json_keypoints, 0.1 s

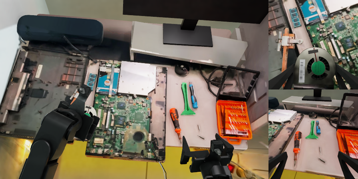R 450 -237 71, 93 0 -36, 1 -100 3, 99. L 536 113 77, 44 -24 -86, -49 -87 0, 74. Camera 264 28 821, 43 -9 -90, -8 -100 6
{"right": {"points": [338.1, -237.2, 114.1, 449.4, -177.9, 68.8, 450.5, -297.1, 72.5]}, "left": {"points": [483.2, 142.4, 181.1, 512.8, 72.2, 77.2, 559.0, 153.9, 77.6]}}

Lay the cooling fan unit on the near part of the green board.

{"left": {"points": [471.0, 109.7, 179.5, 501.4, 43.7, 75.5, 543.6, 114.4, 75.5]}}
